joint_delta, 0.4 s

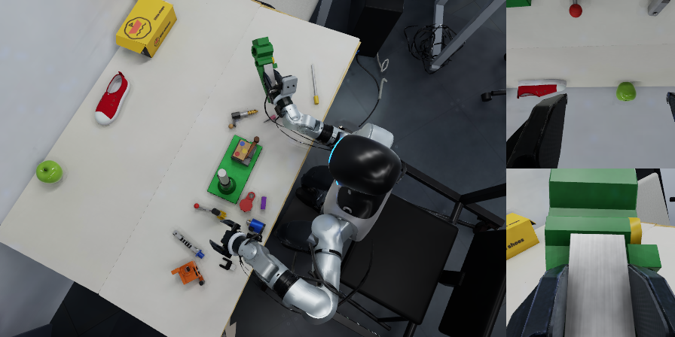R joints -26 -8 1 -10 21 9 -52, 375 -254 148, 79 -62 1, -59 -76 -28, 32. L joints -74 126 -76 -34 64 -21 -9, 271 272 166, 73 -2 -69, 1 100 -2, 58. Camera 156 274 1159, 11 -21 -97, -88 -47 0

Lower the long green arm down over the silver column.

R579452544495461307652468 L500500500500500500500501
